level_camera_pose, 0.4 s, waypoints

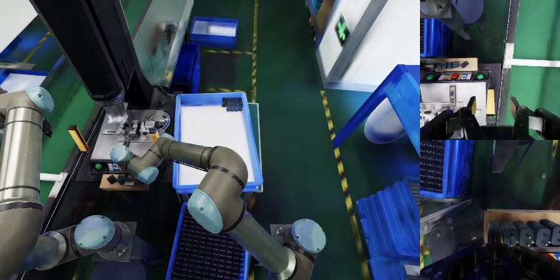R -350 1080 463, 0 99 12, -100 0 1, 4. L -664 733 495, 0 100 8, -100 0 1, 59. Camera 1070, 1 84 54, 100 -1 0
R413770366500599512400500501004 L334683374500600508400500501059

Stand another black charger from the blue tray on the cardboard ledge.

R413771365500599512400500501017 L334683374500600508400500501060
